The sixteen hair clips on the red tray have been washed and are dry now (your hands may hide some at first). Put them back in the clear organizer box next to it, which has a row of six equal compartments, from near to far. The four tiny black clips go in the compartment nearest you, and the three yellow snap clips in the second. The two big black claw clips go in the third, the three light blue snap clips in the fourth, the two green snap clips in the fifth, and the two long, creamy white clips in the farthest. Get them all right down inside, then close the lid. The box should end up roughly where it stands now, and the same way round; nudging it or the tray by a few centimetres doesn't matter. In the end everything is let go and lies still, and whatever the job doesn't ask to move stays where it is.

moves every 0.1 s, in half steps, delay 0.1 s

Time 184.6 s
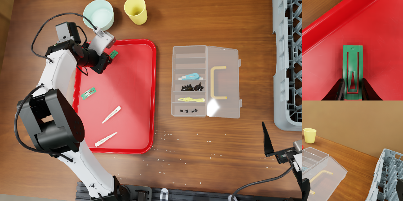C574 R545664267471501596593478528094 L417710329526593526578496438020

L534342529525532510500
L549360510517534509500
L566372503515538511500
L578384500517538511500
L554402502519526507500
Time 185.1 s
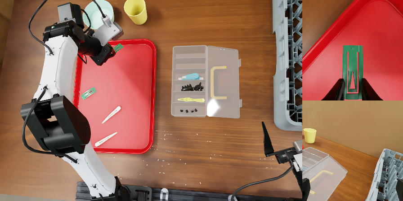C574 R545664267471501596593478528094 L426695329525595519564498424020

L554410502519524507500
L564416495517526507500
L577418490515530509500
L564420495516524505500
L564422495518524505500
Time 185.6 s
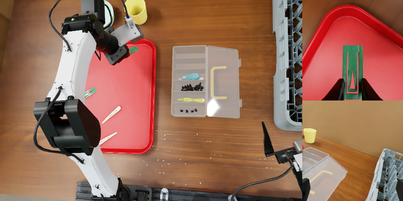C574 R545664267471501596593478528094 L442692326520597511547500412020

L566422493516524505500
L575424486515528507500
L564426493516524503500
L564432495516524501500
L568434493516524503500
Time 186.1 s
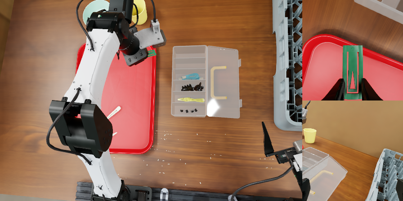C574 R545664267471501596593478528094 L454691323516598507534502406020

L578438492514528505500
L566442493512522501500
L568454497512524501500
L568468495508524503500
L578478492507528508500
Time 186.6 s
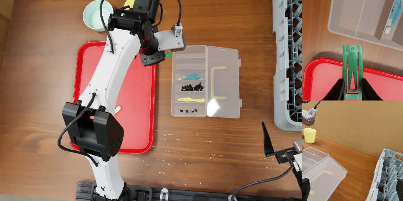C574 R545664267471501596593478528094 L467687320511599509519506402020

L564480493506522504500
L558482497506520502500
L550478502506518502500
L548480504506516502500
L548482498506516502500
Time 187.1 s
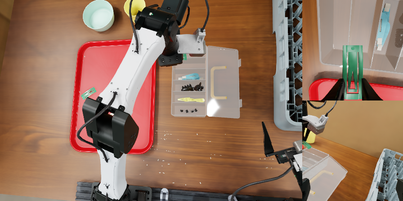C574 R545664267471501596593478528094 L479689319505600508504507400020

L536478499506512498500
L528474502506508496500
L524472504506506494500
L526474502504506494500
L528476498504506494500
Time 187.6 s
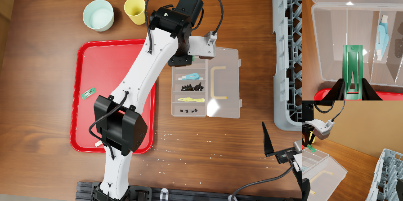C574 R545664267471501596593478528094 L485691319502600508498508400020

L530476498504504494500
L528474500504504494500
L526474500504502494500
L520474500504502494500
L514472501503500492500
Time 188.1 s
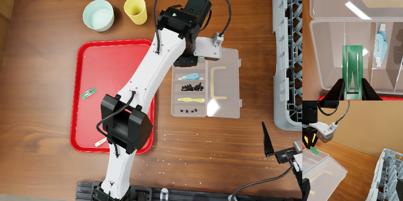C574 R545664267471501596593478528094 L488692319502600508495508400020

L510470501503500492500
L510470501503500492500
L510470501503500492500
L510470501503500492500
L510474499503500492500
L508480497502500494500
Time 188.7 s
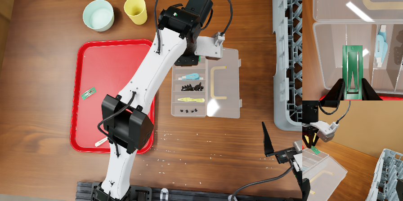C574 R545664267471501596593478528094 L489691319502600509495509401020

L508482497502500494500
L506482498502500494500
L506484500
L504484500
L502484502
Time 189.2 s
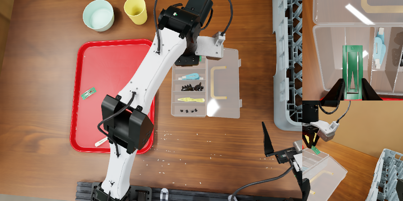C574 R545664267471501596593478528094 L489690319504600508495508400020

L500486502
L500486502
L500490500
L498496500
hold
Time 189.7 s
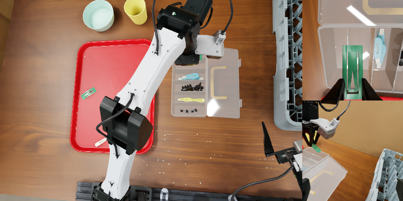C574 R545664267471501596593478528094 L490688319505599509495510401020

hold
L498504498
L498504498
L498504498
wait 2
L498504498
L498504498
L498516498496500502500
L498526496494500504500
L498538496492500505500
L498550494490500507500
L497562492487500509500
L497570492485500509500
L498582494485500509500
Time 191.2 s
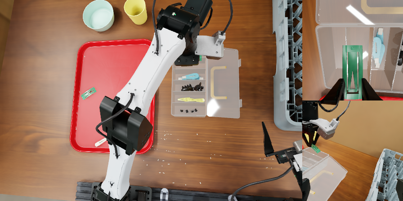C574 R545664267471501596593478528094 L489689318504600508495508400020

L498588494483500511500
L495586492483500511500
L498582494485500509500
L498564496489500507514
L498552496490500507505
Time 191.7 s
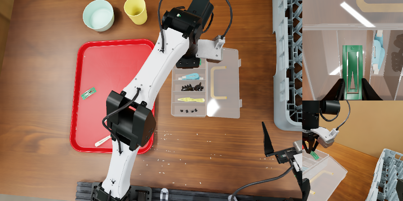C574 R545664267471501596593478528094 L489696318502600503495503400023

L498550496490500507500
L498550496490500507500
L498550496490500507500
L500548498492500505500
L500538498494500504500
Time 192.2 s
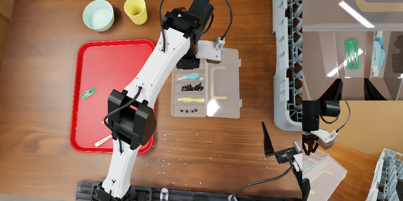C574 R545664267471501596593478528094 L489700317500600500495500400026

L500510500498502502500
L500486502504502500500
L502466506508502495500
L502450506512502495500
L504432506513502493500
L505416508517502491500
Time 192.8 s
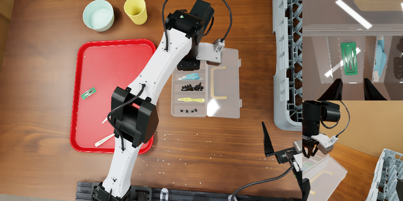C574 R545664267471501596593478528094 L489702317499600499495499400026

L486402505517500491500
L470396500515498489500
L443416492511492489500
L419440486507488487500
L423460488505490488500
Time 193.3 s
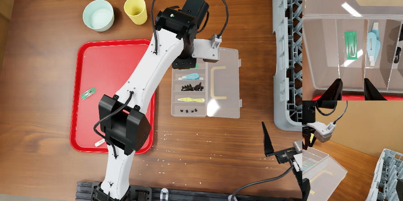C574 R545664267471501596593478528094 L483691316504600505500505400026

L423470486505490488500
L426474482507492485500
L420476478507492483500
L414476479509492483504
L414476479509492483500
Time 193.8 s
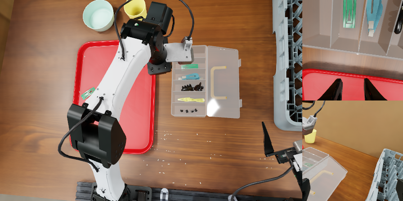C574 R545664267471501596593478528094 L468692314508599506510505401026

L416480476507492483500
L418482478509492483500
L420484478509492483500
L420482478509494483500
L422482480511494485500
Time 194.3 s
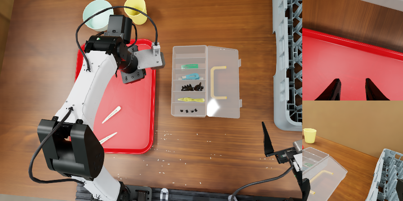C574 R545664267471501596593478528094 L449693310515598509522505403029

L422484480513494485500
L422484478513494485500
L422486478513494485506
L422486480513494485506
L424486480513496487500
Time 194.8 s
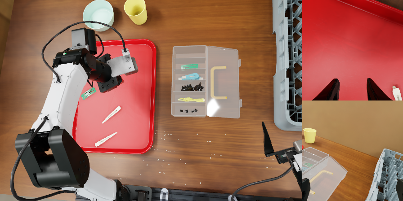C574 R545664267471501596593478528094 L431695306522597513533506406033

L424486482515496487500
L424488482517496487500
L424488482517496487500
L428494482517496489500
L428500484517496489500
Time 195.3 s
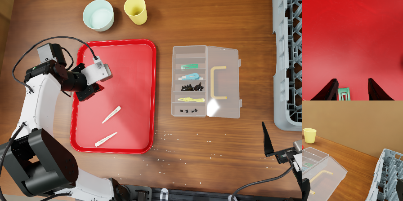C574 R545664267471501596593478528094 L413697302527594520543507410034

L434508481513496489500
L445516484511496489500
L457526485509498489500
L469526486507500489500
L475522488505502490500
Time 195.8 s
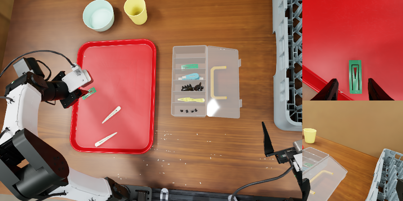C574 R545664267471501596593478528094 L398700300529592528550510414034

L487512491506502494500
L490510495508504495500
L490508495508504495500
L489512491504504496500
L489514491504502496500
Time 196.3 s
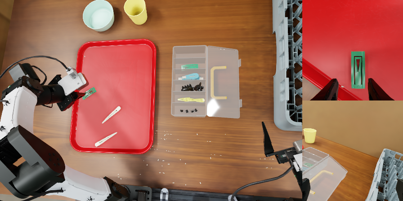C574 R545664267471501596593478528094 L395703299531590529551510415034

L489512493504502496500
L487510493506502496500
L491510493504504496500
L496506496504504498500
L498500498506504498500
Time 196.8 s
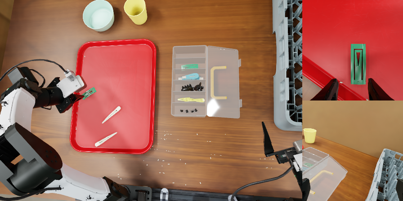C574 R545664267471501596593478528094 L392705298532590529552509415034

L498498498506502498500
L500498498506502498500
hold
hold
hold
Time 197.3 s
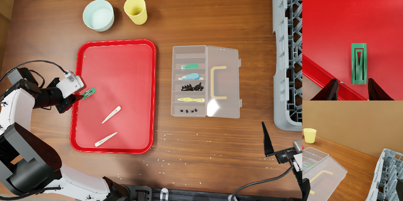C574 R545664267471501596593478528094 L392706298533590530551510415034

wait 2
L498496500
L498496500
L498496502
L500496502
L498496502
L502504502498500500500
L504514502496500500500
L506522502494498498500
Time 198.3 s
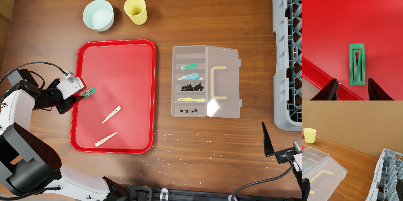C574 R545664267471501596593478528094 L392706298534589531551510415034

L510532501490498497500
L512542497488498495500
L510548495486498495500
L510544495486498495500
L508540495486498497500
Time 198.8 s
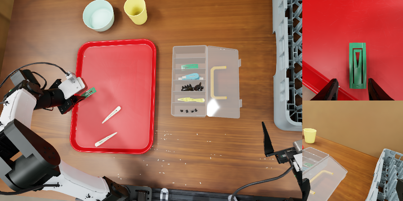C574 R545664267471501596593478528094 L392710298535589529552508415034

L506530500488498499500
L504522502490498501500
L502516502492500501495
L502514502494500500495
L500514502494500500494
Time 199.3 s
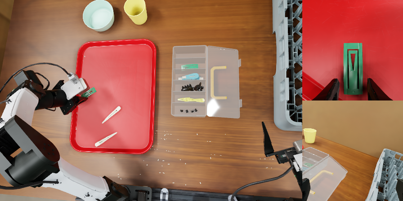C574 R545664267471501596593478528094 L393712297536589527552505415031

L500512504494500502494
L500510504494500502494
L498506504496498502494
L496506504498498502494
L498504502498500502494
